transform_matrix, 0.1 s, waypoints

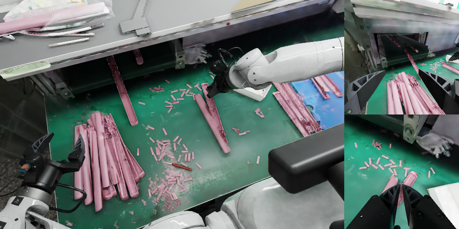R 455 -100 73, 44 24 -87, 48 -88 0, 5. L 360 409 215, 88 -39 -29, -40 -92 2, 90. Camera 49 200 796, 43 -15 -89, -33 -94 0
right matrix: 0.762 0.480 0.435 0.455 0.415 -0.877 0.243 -0.100 0.498 -0.004 -0.867 0.073; gripper: 0.005
left matrix: 0.274 -0.398 0.875 0.360 -0.102 -0.917 -0.385 0.409 0.956 0.016 -0.292 0.215; gripper: 0.090

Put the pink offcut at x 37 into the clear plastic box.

right matrix: 0.740 0.523 0.422 0.464 0.451 -0.852 0.264 -0.145 0.498 -0.005 -0.867 0.080; gripper: 0.000
